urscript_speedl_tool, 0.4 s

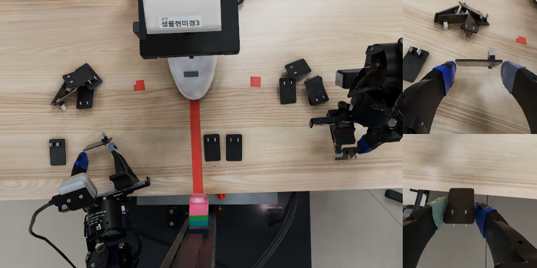R 230 665 8, -2 84 -55, 100 7 7, 29. L -205 667 8, -23 36 91, 94 -15 29, 49. Camera 714, -3 100 5, 100 3 0

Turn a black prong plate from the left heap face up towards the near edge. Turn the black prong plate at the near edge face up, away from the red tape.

speedl(in_tool([0.019, 0.005, 0.031, -0.06, -0.06, 0.10]), a=5) # right
rq_move(194) # right
speedl(in_tool([-0.042, -0.001, 0.012, 0.06, 0.10, 0.17]), a=5) # left
rq_move(143) # left
